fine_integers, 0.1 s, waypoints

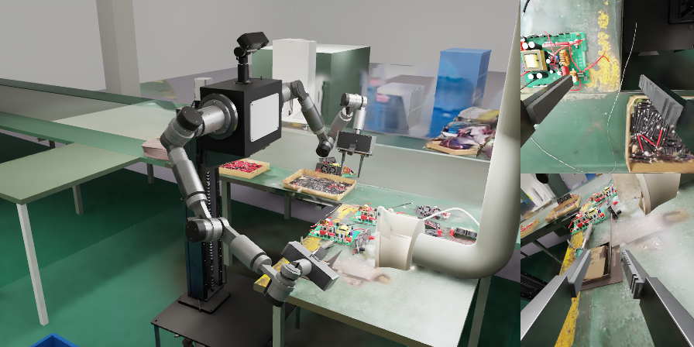R 516 -256 103, -6 91 -40, 90 -12 -41, 34. L 388 386 169, -3 -25 -97, -100 6 1, 70. Base. Camera 948 -1444 851, -45 82 -34, 88 48 0
51577,-25612,10343,-17048,-11290,-6639,3358,38769,38602,16905,20162,-21342,2465,6999,0,0,0

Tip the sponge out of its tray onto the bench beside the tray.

52002,-24015,9284,-17049,-11319,-6641,2837,38787,38629,16905,20179,-21322,2469,7000,-2,0,-1
